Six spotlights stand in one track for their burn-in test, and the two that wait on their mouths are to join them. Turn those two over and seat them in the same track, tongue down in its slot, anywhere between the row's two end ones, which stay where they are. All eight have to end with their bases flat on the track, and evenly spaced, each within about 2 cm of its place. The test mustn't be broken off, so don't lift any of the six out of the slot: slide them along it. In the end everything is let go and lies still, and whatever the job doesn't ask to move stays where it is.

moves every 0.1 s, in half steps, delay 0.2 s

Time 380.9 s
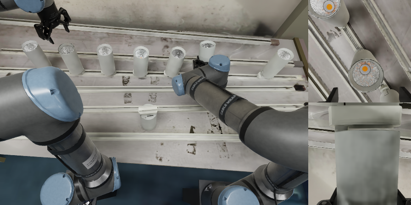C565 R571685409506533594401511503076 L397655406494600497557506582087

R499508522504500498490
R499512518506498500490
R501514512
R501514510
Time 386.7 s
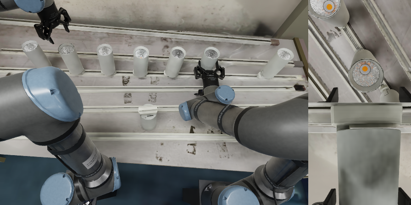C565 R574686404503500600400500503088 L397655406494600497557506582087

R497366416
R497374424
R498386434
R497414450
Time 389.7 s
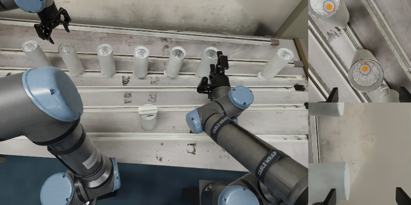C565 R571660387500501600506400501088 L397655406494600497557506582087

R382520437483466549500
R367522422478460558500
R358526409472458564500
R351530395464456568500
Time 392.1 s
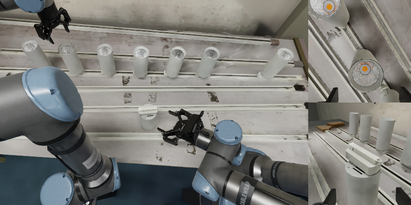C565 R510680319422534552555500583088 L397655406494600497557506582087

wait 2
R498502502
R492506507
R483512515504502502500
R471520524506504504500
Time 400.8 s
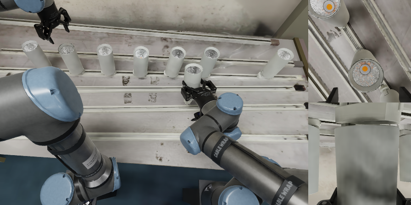C565 R548673366472529592404498472076 L397655406494600497557506582087

R731454475473548486490
R700458465475542488490
R652466466481530491490
R599476474488520495490
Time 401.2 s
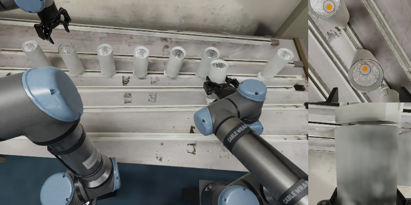C565 R579668366496542591400503494076 L397655406494600497557506582087

R557484484494512496490
R528490492496506498490
R514494497
R506496498
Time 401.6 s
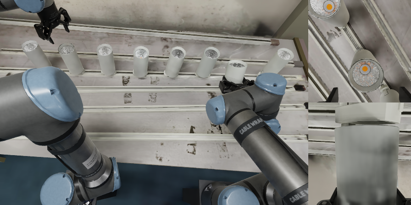C565 R590666363504546588400505502076 L397655406494600497557506582087

R504496500
hold
hold
hold
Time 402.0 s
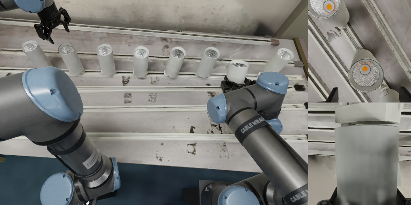C565 R591665363505547588400505502076 L397655406494600497557506582087

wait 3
R505502512502504498490
R525502548506514496490
R552508597509528489490
R584518647513546485490
R616534683517560481490
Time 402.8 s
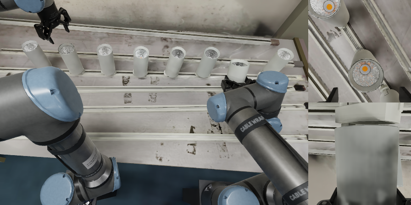C565 R593665366508546589400507505076 L397655406494600497557506582087

R639554699521572479490
R651576695523578477490
R649594673523576477490
R633598638519568479490
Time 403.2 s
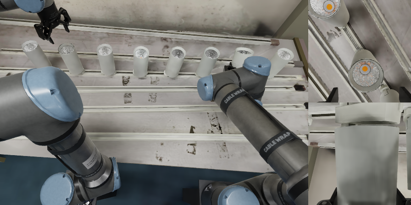C565 R606669388533538586406513531076 L397655406494600497557506582087

R602586598515554485490
R570564560509536489490
R540540531506522494490
R521522515504512498490
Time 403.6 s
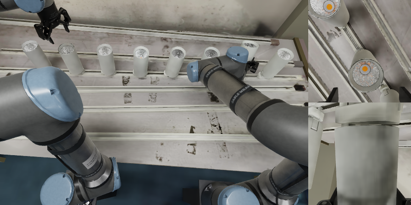C565 R621679404558528577419517555076 L397655406494600497557506582087

R510512505
R506506502
R504504500
hold
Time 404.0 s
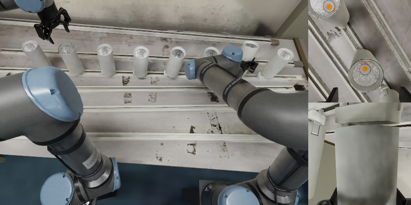C565 R624682406562526574421517559076 L397655406494600497557506582087

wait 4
R500504506
R501506512500498500490
R503508520502498502490
R504510526
R503512522504498502490
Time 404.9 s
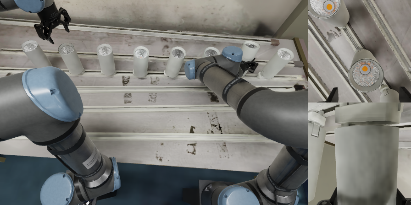C565 R624683406562526574422517560076 L397655406494600497557506582087

R501514520506500502490
R501516514
R501516510
R501512508
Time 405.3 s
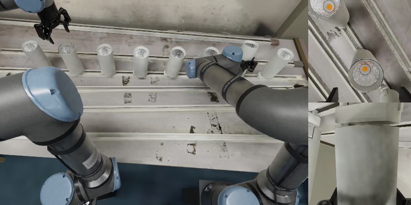C565 R625684409562525575421515560076 L397655406494600497557506582087

R500510504
R500506504
R500504504
R500504504
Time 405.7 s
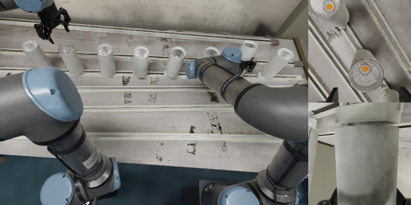C565 R625686410562524575421514560076 L397655406494600497557506582087

R500502506502500500490
R500502506
R498502506
R500500496510500499490
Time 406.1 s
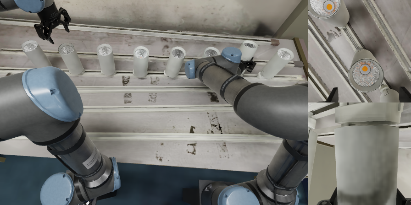C565 R625686410562524575421514560076 L397655406494600497557506582087

R499498488516502499490
R499498480520502499490
R498494476522502499490
R496492474524502500490
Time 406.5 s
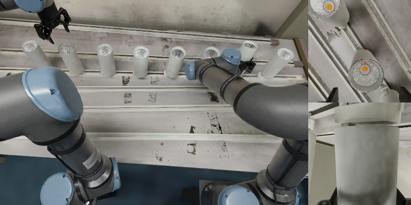C565 R625686410562521575422512561076 L397655406494600497557506582087

R496492474522502501490
R497494478520502501490
R495496480518502499490
R495498482516502497490
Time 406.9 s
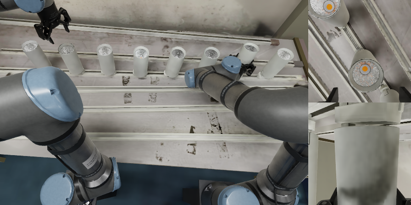C565 R625686407563514576422506563076 L397655406494600497557506582087

R493498482514502495490
R493498482512502495490
R493498486510500495490
R491500489508500495490
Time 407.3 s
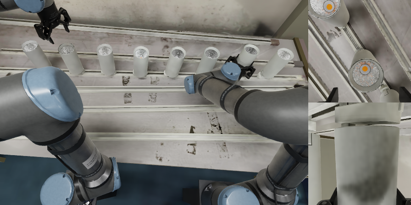C565 R625686405564508577423502564076 L397655406494600497557506582087

R491500491506500496490
R491502491504500496490
R492502493504500494490
R492502495502500494490
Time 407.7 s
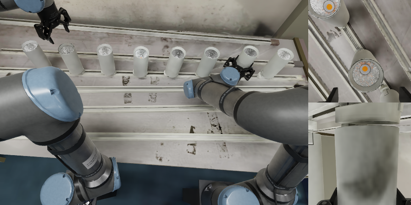C565 R624686404564504577423502564076 L397655406494600497557506582087

R492504495502500494490
R490506497500500494490
R490506497500500494490
R490506499500500494490
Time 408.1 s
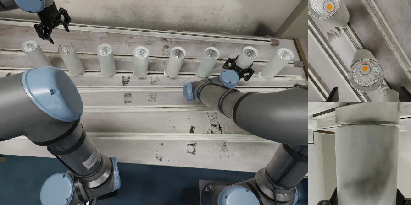C565 R623686403564502577423502564076 L397655406494600497557506582087

R492504499
R492504499500500494490
R492504499500500494490
R490506499500498494490
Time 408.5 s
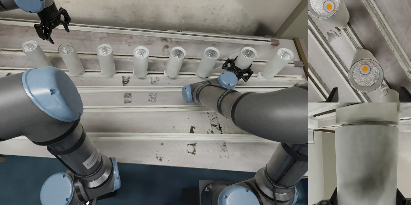C565 R622686403565500576424504565076 L397655406494600497557506582087

R490506499499498492490
R490506499499498492490
R492506499498500494490
R494506500
